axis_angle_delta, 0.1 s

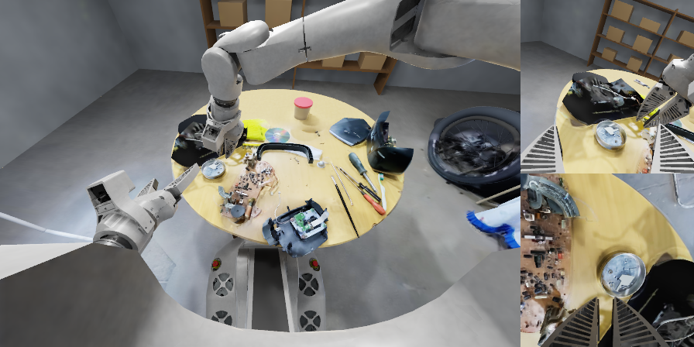R 367 149 109, 23 18 -96, 28 93 24, 17. L 213 252 175, 93 -1 -38, 12 -94 33, 119. Base. Head 0 50. Camera -115 23 572, 64 0 -77, 0 -100 0

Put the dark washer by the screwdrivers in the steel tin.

right position: -0.4 -4.9 1.0; rotation: -0.07 0.23 -0.97 4.5; gripper: 1.7
left position: 0.0 0.0 0.0
base: 0.0 0.0 0.0
head: 0.0 -0.1
